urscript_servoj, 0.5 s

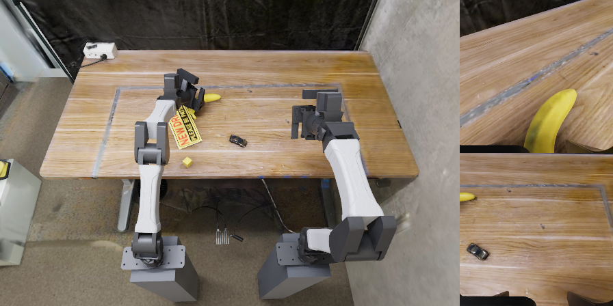R joints 0 72 71 -42 0 0, 333 -248 227, 73 1 -68, 1 -100 0, 74. L joints -4 152 125 -8 29 18, 659 133 26, 69 -53 -49, -61 -79 0, 74. Camera -195 25 965, 52 -3 -85, -3 -100 2
servoj([0.0025, 1.2546, 1.2370, -0.7302, -0.0066, -0.0085]) # right
rq_move(0) # right
servoj([-0.0722, 2.6468, 2.1898, -0.1338, 0.5019, 0.3145]) # left
rq_move(0) # left

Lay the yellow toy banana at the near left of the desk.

servoj([-0.0791, 2.6883, 2.2078, -0.1090, 0.5020, 0.3181]) # left
rq_move(137) # left
